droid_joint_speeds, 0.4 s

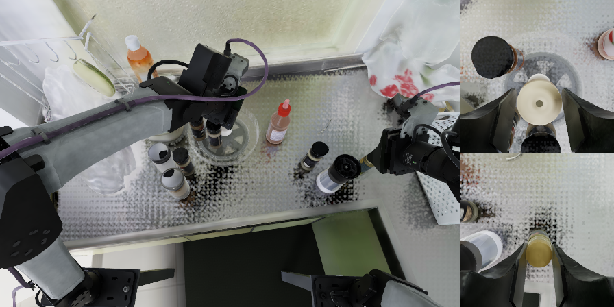R joints -20 74 45 -23 -24 -26, 312 -367 99, 68 18 -71, 24 -97 -1, 28. L joints -36 114 89 -21 -4 -3, 424 13 105, 60 -36 -72, -52 -85 -1, 55. Camera 65 -13 618, 42 1 -91, 3 -100 0

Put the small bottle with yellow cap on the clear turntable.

[0.04, -0.04, 0.48, -0.50, 0.00, 0.01, 0.86, -0.01, -0.09, 0.00, -0.08, 0.00, -0.01, 0.38]
